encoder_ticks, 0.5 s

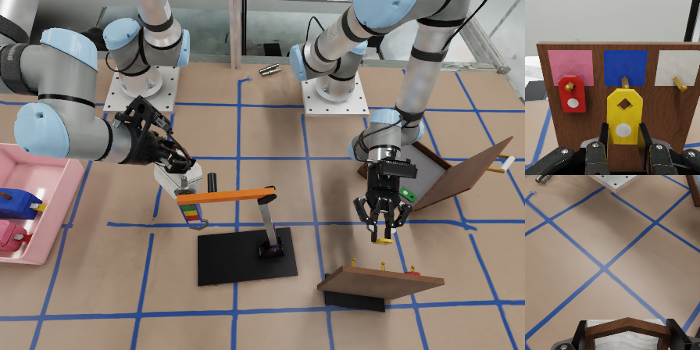R joints 88 -78 92 -77 -62 -144, 464 -133 246, -40 49 -78, 73 69 6, 71. L joints -70 -124 -128 55 62 9, 662 338 189, 95 -16 -27, -17 -99 -2, 29. Camera 866 12 838, -50 7 -86, 3 100 6
3045,1166,3094,1167,1339,410,71,1250,637,586,2675,2756,2145,29

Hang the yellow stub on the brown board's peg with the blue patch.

2895,1258,3106,1106,1635,594,31,1215,528,673,2798,2792,2078,0
